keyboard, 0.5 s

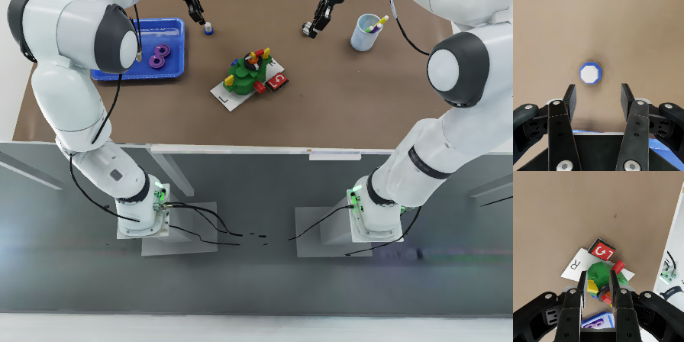R 187 807 726, -33 91 -27, -15 -33 -93, 29. L -187 906 877, 24 97 6, 17 2 -99, 50. Camera 1001, 1 95 31, 100 -1 0

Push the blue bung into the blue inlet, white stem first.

L> d3 f10 w1 x1
